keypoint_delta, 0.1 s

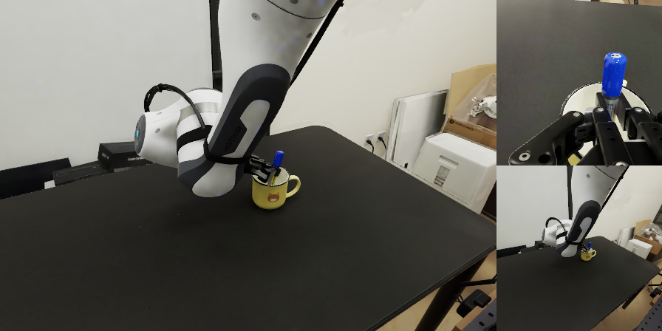R 72 407 609, 74 49 46, 54 -3 -84, 16. Camera 504, 1 54 84, 100 -2 0

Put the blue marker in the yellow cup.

R498506499505505486487506513
